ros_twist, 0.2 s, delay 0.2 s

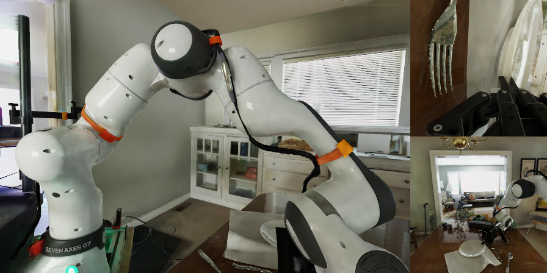R 585 -94 35, 36 78 -51, 21 46 86, 6. Camera 173 -535 410, 26 96 -8, 97 -26 2

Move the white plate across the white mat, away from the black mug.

twist: {linear: {x: -0.001, y: -0.004, z: 0.029}, angular: {x: 0.09, y: -0.05, z: 0.00}}
gripper: {position: 0.000}
